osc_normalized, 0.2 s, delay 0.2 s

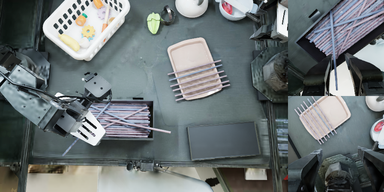R 54 -279 278, 10 34 -94, 96 -27 0, 62. L -191 160 203, 6 -9 -99, -61 -79 4, 21. Camera -250 -8 838, 21 3 -98, 1 -100 -3

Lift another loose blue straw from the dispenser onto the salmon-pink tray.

[0.000, 0.000, 0.000, 0.000, 0.000, 0.000, -1.00, -0.025, 0.026, -0.005, 0.002, 0.000, 0.016, 0.31]
